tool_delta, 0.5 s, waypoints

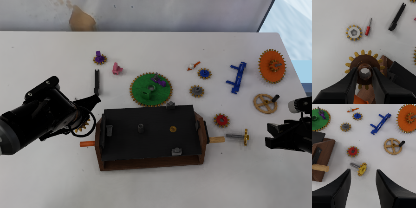R 313 486 239, -15 75 65, 98 0 22, 39. L -207 544 283, -14 91 39, 78 -14 61, 24. Camera 683, 2 85 52, 100 -2 0

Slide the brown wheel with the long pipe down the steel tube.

R500500500500500500501 L442606445481494560490
